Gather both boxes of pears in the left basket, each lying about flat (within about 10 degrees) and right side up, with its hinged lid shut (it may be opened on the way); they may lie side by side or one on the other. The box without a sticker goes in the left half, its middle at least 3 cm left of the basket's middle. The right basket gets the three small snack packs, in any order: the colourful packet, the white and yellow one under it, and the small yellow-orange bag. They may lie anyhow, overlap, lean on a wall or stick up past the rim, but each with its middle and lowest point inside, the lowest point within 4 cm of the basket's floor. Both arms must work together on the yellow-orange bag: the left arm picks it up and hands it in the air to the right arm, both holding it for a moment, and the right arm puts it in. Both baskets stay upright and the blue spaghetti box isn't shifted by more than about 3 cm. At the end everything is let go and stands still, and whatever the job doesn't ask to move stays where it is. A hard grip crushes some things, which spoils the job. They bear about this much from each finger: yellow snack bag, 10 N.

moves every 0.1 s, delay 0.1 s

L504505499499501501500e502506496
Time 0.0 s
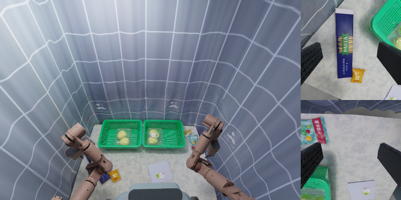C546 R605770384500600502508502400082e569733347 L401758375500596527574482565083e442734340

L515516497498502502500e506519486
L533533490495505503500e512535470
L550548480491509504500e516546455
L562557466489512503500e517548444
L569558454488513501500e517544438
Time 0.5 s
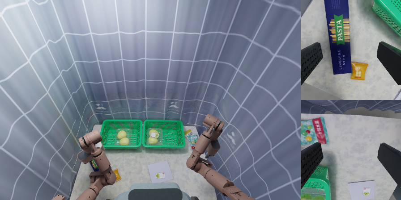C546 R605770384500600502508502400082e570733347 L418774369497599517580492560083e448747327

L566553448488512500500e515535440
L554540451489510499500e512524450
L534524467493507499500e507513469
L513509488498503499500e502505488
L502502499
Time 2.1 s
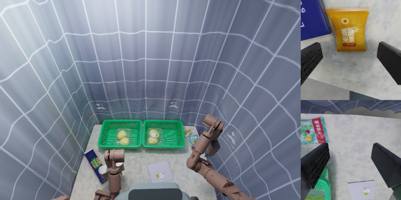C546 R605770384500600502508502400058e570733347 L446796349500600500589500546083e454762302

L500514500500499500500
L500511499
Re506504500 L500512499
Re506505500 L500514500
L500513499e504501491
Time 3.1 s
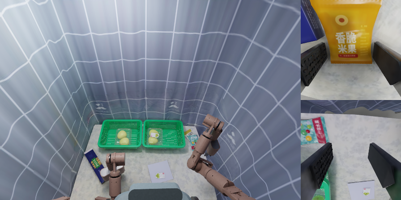C546 R605770384500600502508502400052e571734347 L446806349500600500588500548066e455764295

hold
hold
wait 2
L500495500
L500491500
L500490500
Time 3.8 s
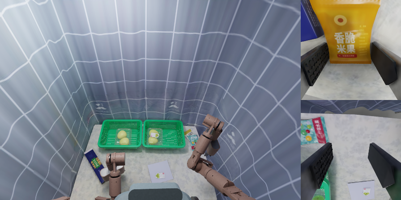C546 R605770384500600502508502400052e571734347 L446805348500600499588501548062e455764295

L500490501
L500492501
L500493501
L500493501
L500493501
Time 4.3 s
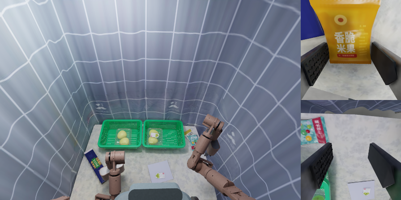C546 R605770384500600502508502400052e571734347 L446801348500600499588501548062e455763298

L500494501
L500494500
L500495500
L500496501
L500496501
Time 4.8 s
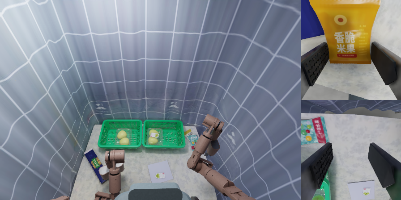C546 R605770384500600502508502400052e571734347 L446798348500600499588501548062e455762300

L500496500
Re504503500 L501497500
Re504503500 L500497500
L500497500
L500497501
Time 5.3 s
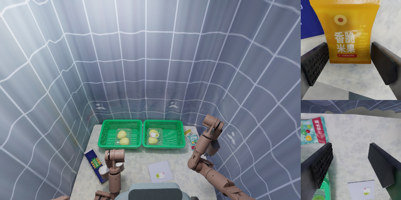C546 R605770384500600502508502400052e572735347 L446796348500600499588501548062e455762301

L500497501
L500497500
L500498500
L500498500
L500497500
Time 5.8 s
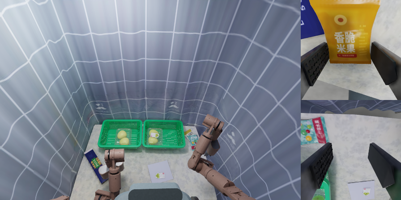C546 R605770384500600502508502400052e572735347 L446795348500600499588501548062e455761302

L500497501
L501498501
L500498500
hold
hold
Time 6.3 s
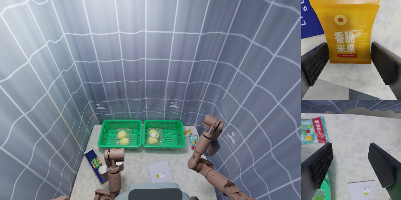C546 R605770384500600502508502400052e572735347 L446794348500600499588501548062e455761304

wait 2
L500498504e500498503
L500493515501498500500e499494513
L500485530502496501500e498488525
L499476543503494501500e497480537
L499467552504493500500e496471545
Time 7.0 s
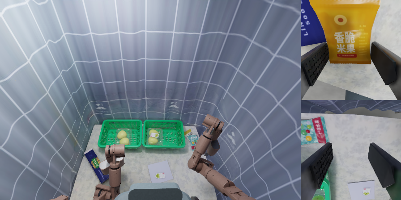C546 R605770384500600502508502400052e572735347 L446789356499600501586501551062e454756311

L499457557505493499500e495463549
L500448559505492498500e495455551
L501441557505492498500e495448548
L502436552505492498500e495443544
L502433546505493497500e494440537
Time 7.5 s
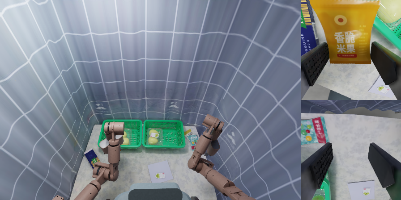C546 R605770384500600502508502400052e572735347 L445765385500600508577495564062e451735334

L503434538505494497500e495441530
L504438529505494497500e495446522
L504447521504496497500e496453515
L503460514502498498500e497464510
L502476507e498478505
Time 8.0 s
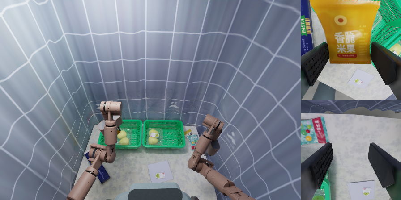C546 R605770384500600502508502400052e572735347 L446736401503599515569487571062e448710347

L500490503e499492502
L500497501
hold
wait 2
R501500502500500499500e500501500
R505500507502501496500e500502499
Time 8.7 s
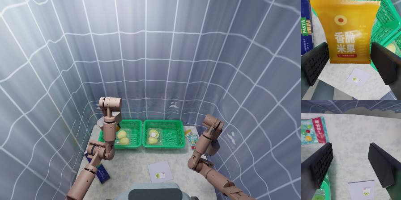C546 R605770384500600502508502400052e572735347 L447731402504599516569486571062e448704349

R510499515505502493500e499504497
R514497523507502489500e499506496
R516495531509502486500e499508494
R516491538512502485500e499510492
R513485545516502484500e500511491
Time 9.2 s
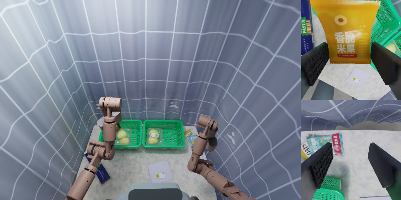C546 R611768396518597515505514401052e572738344 L447731402504599516569486571062e448704349

R507479551519501483500e500513489
R498474556522498483500e500514488
R486468560524496484500e500515487
R472463561526494487500e501514487
R456459558528490489500e502515486
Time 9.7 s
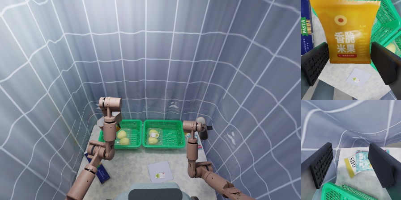C546 R609754426543574552513551415052e572745339 L447731402504599516569486571062e448704349

R438457554529487492500e502516485
R420459545528483496500e503515485
R404461534527480499500e504515484
R391467520526477501500e504515484
R381473505523474504500e505515484
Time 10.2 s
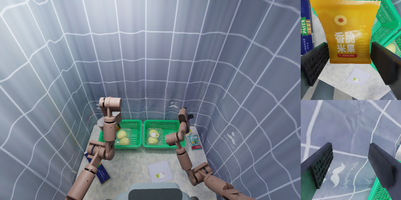C546 R569731449525532591533586461052e574753331 L447731402504599516569486571062e448704349

R376482488519472506500e505513485
R374488472516470507500e505512486
R379496457512470508500e506511486
R387502446508470508500e505510488
R398507438505471507500e505509489
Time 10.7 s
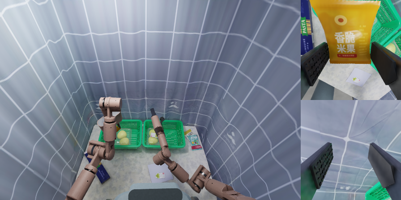C546 R505723435472501596526596507052e577760324 L447731402504599516569486571062e448704349

R412510434503474507500e505508490
R426512435501476506500e504507491
R439512440500479505500e504506492
R455511449499484504500e503504494
R469509461499488502500e502503496
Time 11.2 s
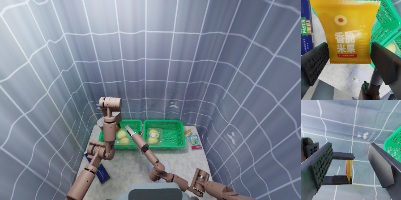C546 R464728402434492574508598517052e579763319 L447731402504599516569486571062e448704349

R483506478499493501500e501502498
R494502492e500501499
R499501498
hold
hold
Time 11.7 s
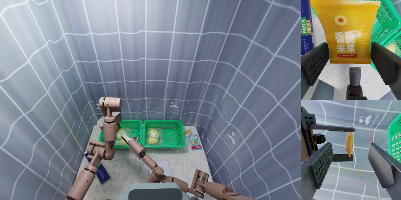C546 R458730394428492569505598517052e579764318 L447731402504599516569486571062e448704349

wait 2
R496499504e497497503
R487498514e490490511
R477497524501500501500e483481519
R471494528e478474524
R470494528e476472523
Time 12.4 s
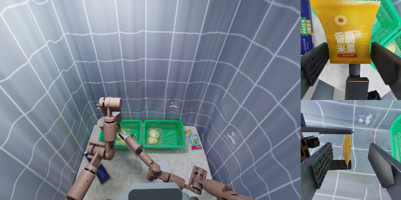C546 R451731400428492568504599516052e575759322 L447731402504599516569486571062e448704349

R475494523e479474519
R484495514501500498500e487482512
R493497505e494492505
R498498501
hold
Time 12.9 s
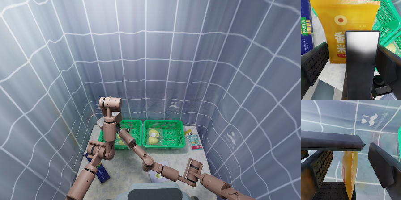C546 R443729409428492569505598517052e568750329 L447731402504599516569486571061e448704349

hold
hold
R500500500500500500462
R500500500500500500462
R500500500500500500486
hold
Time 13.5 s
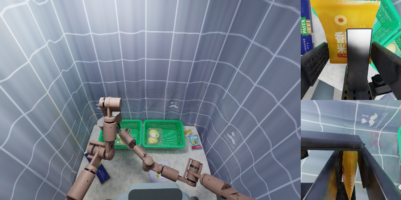C546 R443729409428492569505598517017e568750329 L447731402504599516569486571061e448704349

hold
hold
hold
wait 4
L500500500501499500516
L500500500501499500516
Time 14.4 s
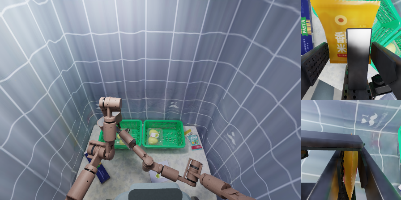C546 R443729409428492569505598517015e568750329 L447731402504599516569486571067e448704349

L500500500500500500505
hold
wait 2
L500494500
L500488500
L500485500
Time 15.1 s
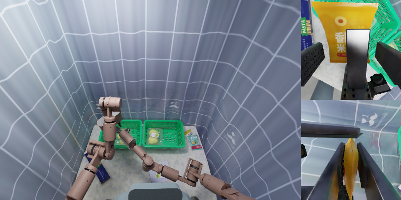C546 R443729409428492569505598517015e568750329 L447730402504599516569486571077e448703349

L500485500e509483497
L500486500e511481495
L502486500500500500460
L501485500500500500460
L500484500500500500460
